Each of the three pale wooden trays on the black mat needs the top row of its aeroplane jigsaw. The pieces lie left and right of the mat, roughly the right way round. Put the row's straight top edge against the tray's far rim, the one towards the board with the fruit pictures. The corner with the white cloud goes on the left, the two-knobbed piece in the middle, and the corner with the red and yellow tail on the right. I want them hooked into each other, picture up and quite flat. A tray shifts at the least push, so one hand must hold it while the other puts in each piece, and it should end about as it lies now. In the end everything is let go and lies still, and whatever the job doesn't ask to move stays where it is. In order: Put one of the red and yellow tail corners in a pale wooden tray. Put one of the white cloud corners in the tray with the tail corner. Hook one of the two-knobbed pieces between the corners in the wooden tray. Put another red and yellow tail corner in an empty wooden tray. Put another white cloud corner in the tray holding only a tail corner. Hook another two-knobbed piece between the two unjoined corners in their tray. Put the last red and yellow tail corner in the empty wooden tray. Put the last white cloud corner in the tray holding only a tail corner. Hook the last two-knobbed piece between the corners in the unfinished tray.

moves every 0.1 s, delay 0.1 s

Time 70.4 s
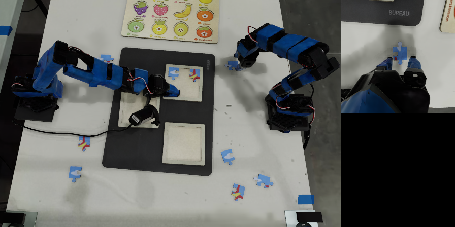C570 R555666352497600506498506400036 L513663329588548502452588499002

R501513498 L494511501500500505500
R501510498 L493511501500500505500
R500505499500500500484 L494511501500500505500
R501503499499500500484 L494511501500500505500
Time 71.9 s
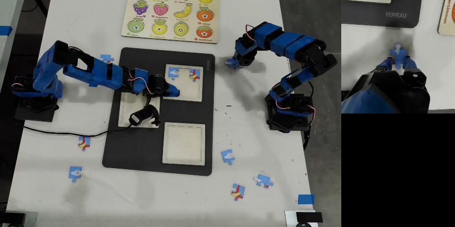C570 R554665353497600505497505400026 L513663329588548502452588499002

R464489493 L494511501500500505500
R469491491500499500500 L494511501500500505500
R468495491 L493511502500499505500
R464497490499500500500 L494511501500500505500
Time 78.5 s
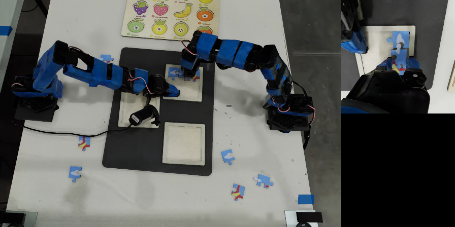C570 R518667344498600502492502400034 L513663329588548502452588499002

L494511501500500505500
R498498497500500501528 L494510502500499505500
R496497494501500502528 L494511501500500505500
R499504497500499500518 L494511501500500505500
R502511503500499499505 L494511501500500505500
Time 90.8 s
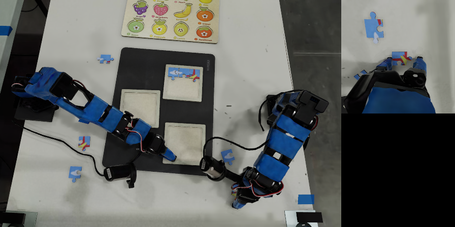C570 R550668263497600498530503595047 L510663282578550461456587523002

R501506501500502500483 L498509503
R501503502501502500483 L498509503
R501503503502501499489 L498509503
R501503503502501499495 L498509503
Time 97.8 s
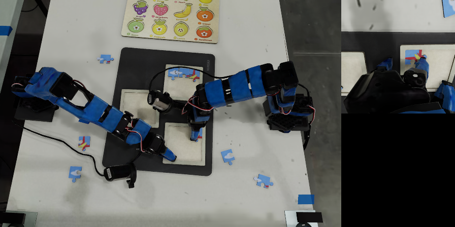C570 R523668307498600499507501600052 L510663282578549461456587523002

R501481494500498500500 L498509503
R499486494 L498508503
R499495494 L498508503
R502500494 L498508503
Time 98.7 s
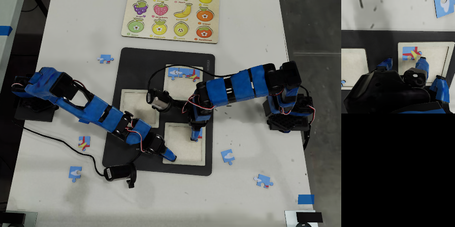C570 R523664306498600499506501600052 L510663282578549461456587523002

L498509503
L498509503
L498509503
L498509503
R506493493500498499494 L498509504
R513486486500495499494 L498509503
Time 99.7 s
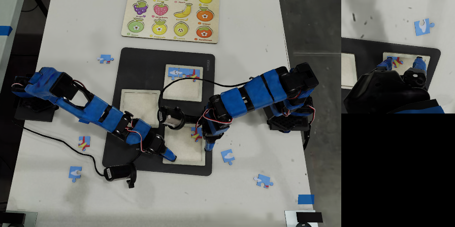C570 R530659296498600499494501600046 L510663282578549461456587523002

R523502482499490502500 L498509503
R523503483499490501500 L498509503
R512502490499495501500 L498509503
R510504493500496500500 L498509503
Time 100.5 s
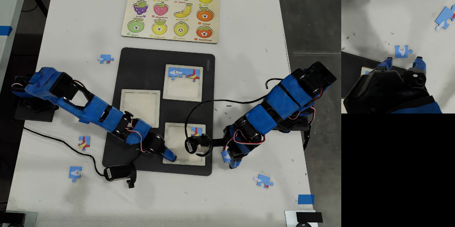C570 R543661286497600498475501597046 L510663282578549461456587523002

R503505499 L498509503
R501507500 L498509503
R500508501 L498509503
R500508501501499499500 L498509503
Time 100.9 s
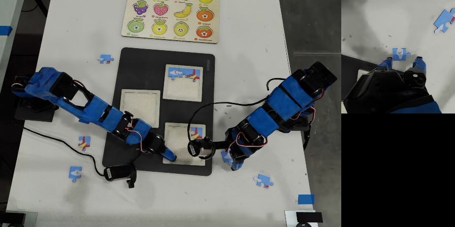C570 R544663285496600497475502597046 L510663282578549461456587523002

R501509501 L498509503
R501506501 L498509503
R500503501 L498509503
L498509503
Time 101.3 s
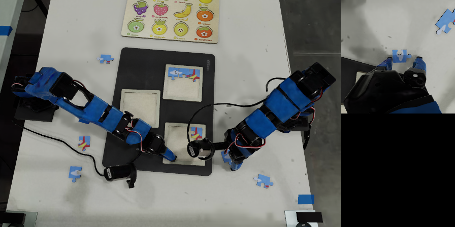C570 R544665285497600498475501597046 L510663282578549461456587523002

L498509503
L498509503
L498508503
L498509503
L498508503
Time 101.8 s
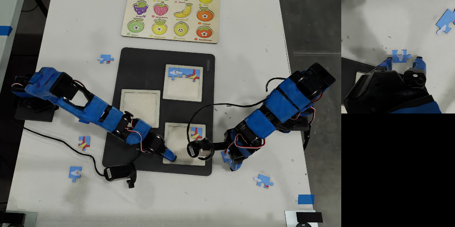C570 R544665285497600498475501597046 L510663282578549461456587523002

L498509503
L498509503
R501507501 L498508503
R501513501 L498508503
R502513503 L498509503
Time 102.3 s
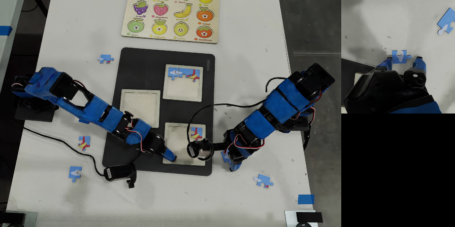C570 R544667285496600497475502597046 L510663282578549461456587523002

R501509502 L498509503
R500505501500500500484 L498508503
R500502500500500500484 L498509503
R501503502501501499490 L498509503
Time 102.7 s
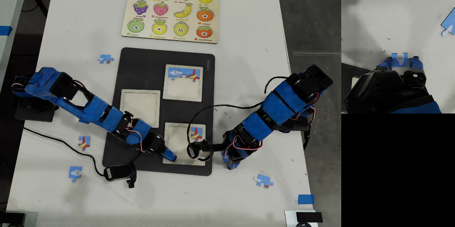C570 R544670285495600496474502597036 L510663282578549461456587523002

R502503503501501498494 L498509503
R502503502501500498494 L498509503
R502503502501500498494 L498509503
R501498501501500499504 L498508503
R500494501500500500500 L498509503
R498489499 L498509503
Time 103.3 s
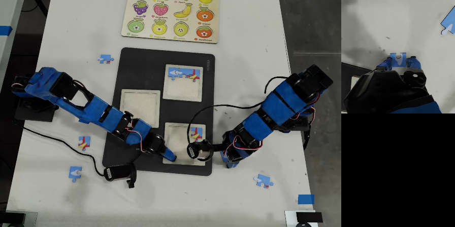C570 R544670285495600496474502597036 L510663282578549461456587523002

R498485499 L498509503
R488482500499505501500 L498509503
R478478501498509502500 L498509503
R468482503497513504500 L498509503
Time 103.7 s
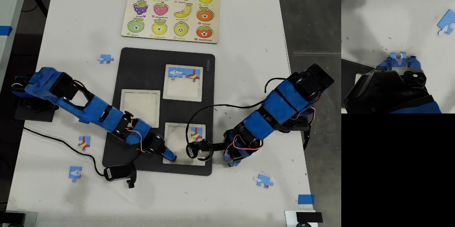C570 R542664286498600498478501597036 L510663282578549461456587523002

R463487506497515504500 L498509503
R471490506498511503500 L498509503
R471493509498512503500 L498509503
R467495512498514503500 L498509503
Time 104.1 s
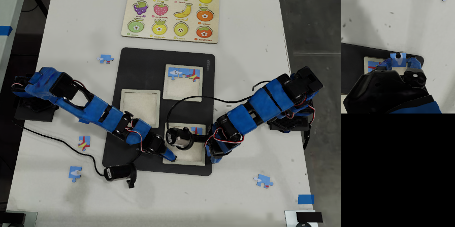C570 R532662287495600497491502600036 L510663282578549461456587523002

R471495512498512503500 L498509503
R472496514498512504500 L498509503
R470497517499513503500 L498509503
R472497518499513503500 L498509503
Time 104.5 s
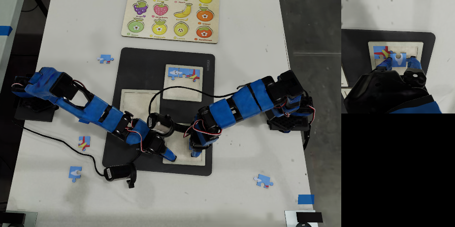C570 R521663292493600497506503600036 L510663282578549461456587523002

R482495511499508503500 L498509503
R487497510499507502500 L498509503
R486499511499507503500 L498509503
R487499512499507502500 L498509503
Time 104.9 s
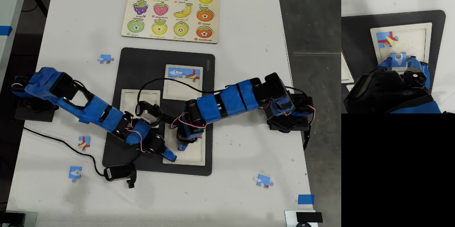C570 R514664296491600498516504599036 L510663282578549461456587523002

R488497510499506503500 L498509503
R490495508499505503500 L498509503
R493497506499504502500 L498508503
R496500505499503502500 L498509503
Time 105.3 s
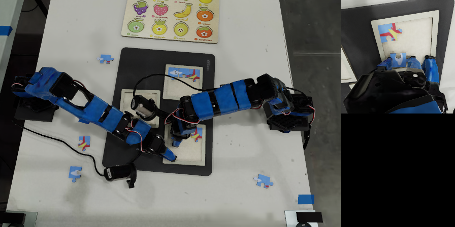C570 R511665298491600498519504598036 L510663282578549461456587523002

R496501504499503502500 L498508503
R496500504499503503500 L498508503
R495499504499502503500 L498508503
R497498505500502502500 L498509503
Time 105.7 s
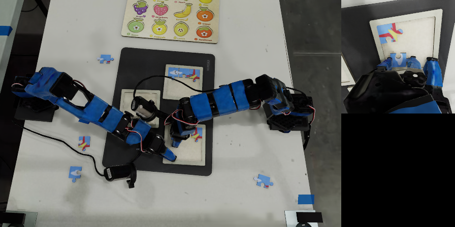C570 R511668298491600498520504598036 L510663282578549461456587523002

R495495504499503503500 L498509503
R495495504499503503500 L498509503
R496495504499502502500 L498509503
R496495503499502502500 L498509503
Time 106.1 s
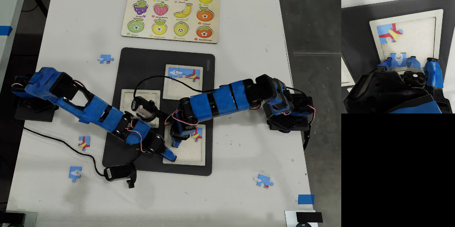C570 R511668298491600498520504598036 L510663282578549461456587523002

R496495504499503502500 L498509503
R498496503 L498509503
R498497501 L498509503
R498498500 L498509503
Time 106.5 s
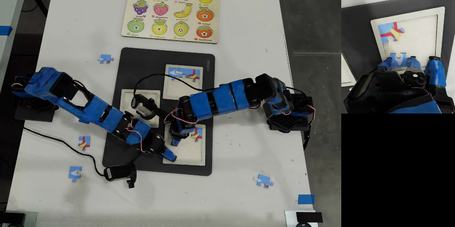C570 R511668299491600498521504598036 L510663282578549461456587523002

R498498500 L498509503
L498508503
L498509503
L498509503
R500500500500500500514 L498508503
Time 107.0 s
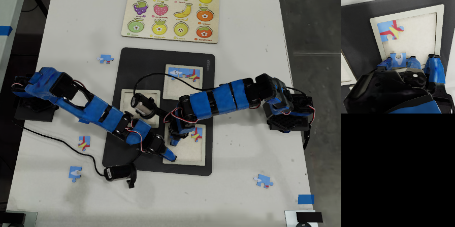C570 R510667299489599498522505597036 L510663282578549461456587523002

R501500500500500500507 L498508503
L498509503
L498509503
L498509503
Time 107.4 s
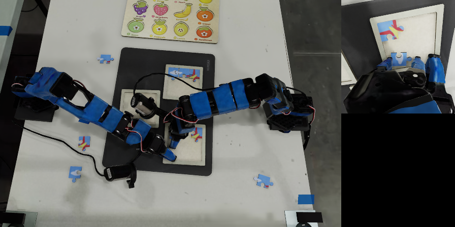C570 R510667299489599498522505597044 L510663282578549461456587523002

L498509503
L498509503
R504500505501495497508 L498508503
R507499510502491494508 L498509503
R508500512502488493505 L498509503
R507502512502488493500 L498508503
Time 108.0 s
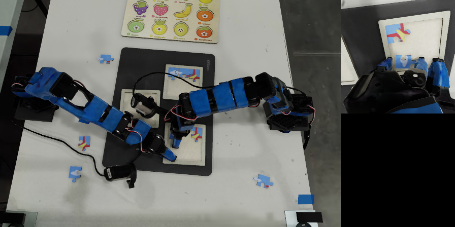C570 R513667302496600499513501599050 L510663282578549461456587523002

R504504507501493497500 L498509503
R501506502500497501500 L498509503
R501506503 L498509503
R499503504 L498509503
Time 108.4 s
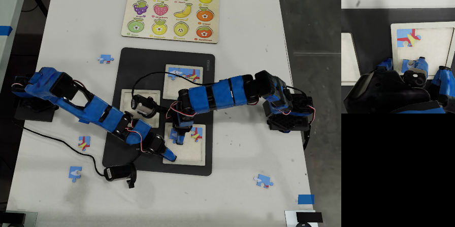C570 R514669304498600499508501600050 L510663282578549461456587523002

R499502508500499498500 L498509503
R499501511 L498508503
R499502509 L498508503
R497502506 L498508503
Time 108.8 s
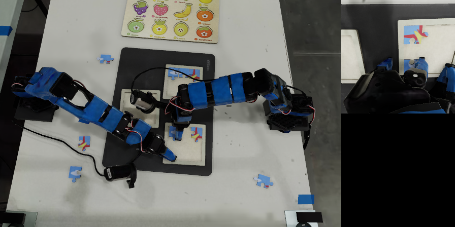C570 R513669307498600499508501600051 L510663282578549461456587523002

R496502504 L498508503
R495502504 L498509503
R497501504 L498509503
R499500504500499501500 L498509503
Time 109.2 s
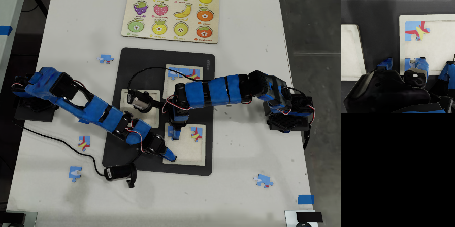C570 R511669307498600499507501600051 L510663282578549461456587523002

R500500504 L498509503
R501500503 L498508503
R503500498 L498509503
R504499493500499498500 L498508503
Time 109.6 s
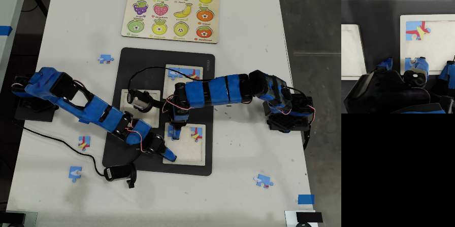C570 R511668308498600499507501600051 L510663282578549461456587523002

R504499491 L498508503
R501490492 L498509503
R500482494500498501500 L498508503
R498487494500498503500 L498509503
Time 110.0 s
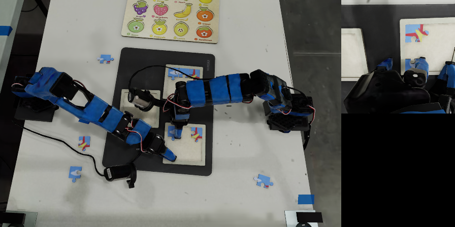C570 R512666308500600500508500600051 L510663282578549461456587523002

R500496494 L498509503
R500499494 L498509503
R500499494 L498509503
R500499494 L498508503
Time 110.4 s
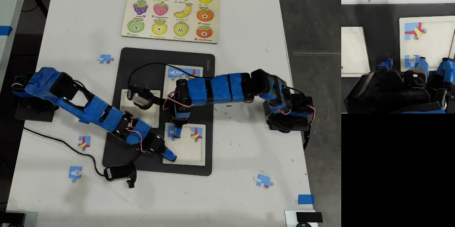C570 R512664308498600499508501600051 L510663282578549461456587523002

R500499494 L498509503
R501500495 L498509503
R501500497 L498508503
L498509503
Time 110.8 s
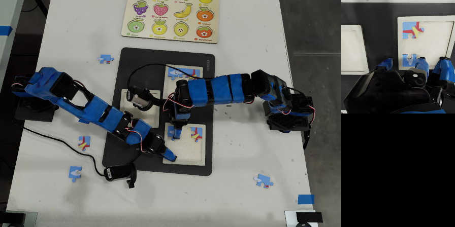C570 R511663307497600499507501600051 L510663282578549461456587523002

L498508503
L498508503
L498508503
R505496490500501499485 L498508503
R510491480500501499485 L498509503
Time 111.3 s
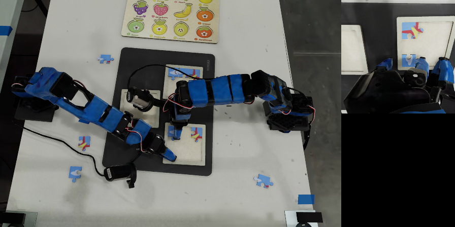C570 R512663306497600499507501600048 L510663282578549461456587523002

R515491473500501501490 L498509503
R517494471500502501500 L498508503
R516496474500502501500 L498508503
R517497475499502502500 L498509503
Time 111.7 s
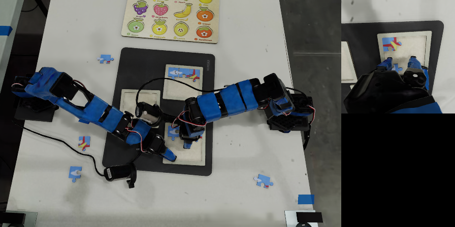C570 R519660293500600500511500599036 L510663282578549461456587523002

R520497474499502502500 L498509503
R520498476499502502500 L498508503
R521499478499502502500 L498508503
R525499478499502501500 L498509503
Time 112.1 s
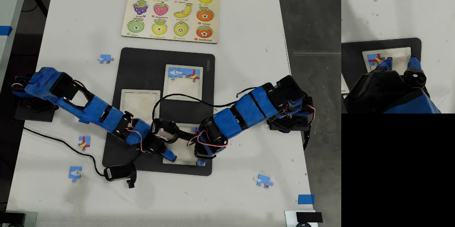C570 R527660284498600499515501599036 L510663282578549461456587523002

R523499480499502501500 L498508503
R525499483498502501500 L498509503
R528499482498502502500 L498509503
R527500484498502501500 L498509503
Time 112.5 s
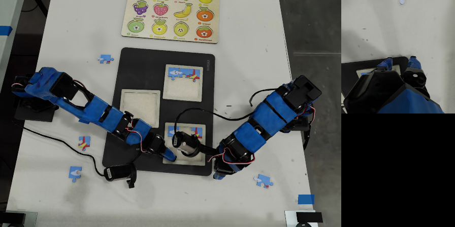C570 R540659275498600499521502598036 L510663282578549461456587523002

R528500487498502501500 L498509503
R531501489498503501500 L498509503
R529501489498502501500 L498509503
R529501492498502500500 L498509503
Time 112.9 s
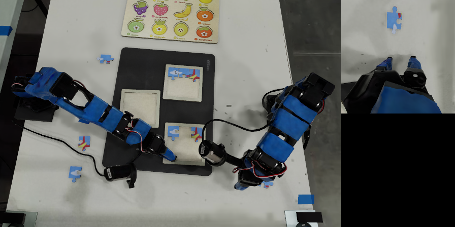C570 R551660270497600498525503597036 L510663282578549461456587523002

R531502495498503500500 L498508503
R528502496498502500500 L498509503
R517501497 L498509503
R513503499498501500500 L498509503
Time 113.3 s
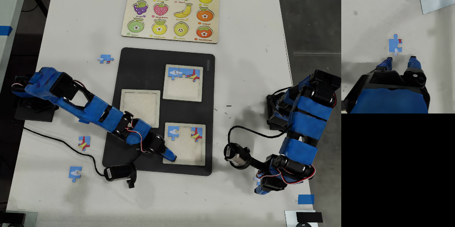C570 R562660268498600497529503596036 L510663282578549461456587523002

R514504500 L498508503
R513504500499501500500 L498509503
R510503499 L498508503
R507502500 L498509503
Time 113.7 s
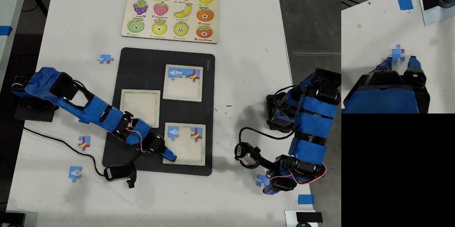C570 R568662268498600497531504595036 L510663282578549461456587523002

R503504500 L498508503
R501506499 L498509503
R500507500 L498509503
R500507500500500500500 L498508503
